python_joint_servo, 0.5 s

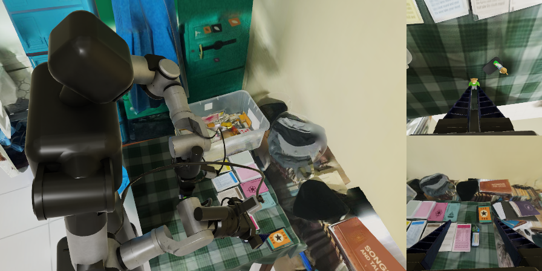R joints 1 -9 1 -120 -14 55 -94, 448 -218 118, 82 13 -56, 15 -99 -1, 103. L joints -68 24 -78 -94 68 79 7, 234 -17 39, -10 -5 -99, -5 -100 5, 15. Camera 147 -614 1123, 17 61 -78, 96 -27 0
right.servo_j([0.019, -0.161, 0.022, -2.090, -0.245, 0.962, -1.643])
right.gripper.move(0.103)
left.servo_j([-1.188, 0.426, -1.366, -1.647, 1.194, 1.376, 0.118])
left.gripper.move(0.015)

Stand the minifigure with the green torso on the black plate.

left.servo_j([-1.170, 0.525, -1.505, -1.977, 0.776, 1.306, -0.010])
left.gripper.move(0.007)
